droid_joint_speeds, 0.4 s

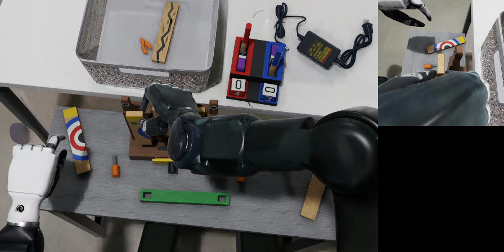R joints -113 -4 115 5 109 23 -41, 443 163 143, -4 71 -71, 100 6 0, 11, tips -29 91 165, -31 129 174, -32 98 117, -51 101 113, -69 103 108. L joints 8 29 -2 -20 61 8 4, 393 323 79, 74 -11 -66, 67 1 75, 24, tips -12 99 168, -14 142 178, 0 104 118, 20 108 119, 38 109 119. Camera 150 50 875, 36 3 -93, 8 -100 0

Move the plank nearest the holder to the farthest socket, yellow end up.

[-0.03, 0.00, 0.07, 0.00, 0.03, -0.06, 0.04, 1.00, 0.000, 0.000, 0.000, 0.000, 0.000, 0.000, 0.000, 0.000, 0.000, 0.000, 0.000, 0.000, 0.000, 0.000, 0.000, -0.01, 0.00, 0.01, 0.01, 0.01, 0.00, 0.00, 0.69, 0.000, 0.000, 0.000, 0.000, 0.000, 0.000, 0.000, 0.000, 0.000, 0.000, 0.000, 0.000, 0.000, 0.000, 0.000]
